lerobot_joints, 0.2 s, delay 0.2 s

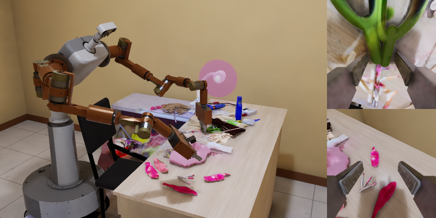R joints 46 29 -12 -61 122 35 -31, 774 -445 161, 58 45 -68, 57 -82 -6, 52. L joints -29 90 -46 -35 -39 97 -75, 666 152 12, 3 2 -100, 56 -83 0, 37. Camera 1074 -1681 824, -32 88 -34, 94 34 0
{"right_j1.pos": 45.8, "right_j2.pos": 29.0, "right_j3.pos": -11.9, "right_j4.pos": -61.5, "right_j5.pos": 121.5, "right_j6.pos": 35.3, "right_j7.pos": -31.3, "right_grip.pos": 62, "left_j1.pos": -28.6, "left_j2.pos": 90.0, "left_j3.pos": -45.8, "left_j4.pos": -35.0, "left_j5.pos": -39.5, "left_j6.pos": 97.3, "left_j7.pos": -75.2, "left_grip.pos": 44}

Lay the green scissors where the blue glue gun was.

{"right_j1.pos": 45.8, "right_j2.pos": 29.0, "right_j3.pos": -11.9, "right_j4.pos": -61.5, "right_j5.pos": 121.5, "right_j6.pos": 35.3, "right_j7.pos": -31.3, "right_grip.pos": 62, "left_j1.pos": -27.9, "left_j2.pos": 90.0, "left_j3.pos": -45.9, "left_j4.pos": -37.3, "left_j5.pos": -39.2, "left_j6.pos": 98.5, "left_j7.pos": -76.7, "left_grip.pos": 11}
